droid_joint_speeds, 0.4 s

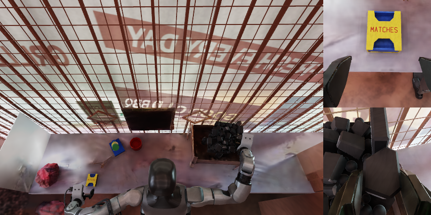R joints -11 -88 -45 13 72 73 11, 294 -416 267, 79 -20 -58, -23 -97 1, 38. L joints 63 74 11 39 -91 -24 -59, 32 470 69, 67 2 -74, 2 -100 0, 81. Camera -89 0 1191, 54 3 -84, 4 -100 -2

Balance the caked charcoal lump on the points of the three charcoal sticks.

[0.06, 0.04, 0.02, -0.14, 0.02, 0.05, 0.04, 1.00, 0.00, 0.00, 0.00, 0.00, 0.00, 0.00, 0.00, 0.00]
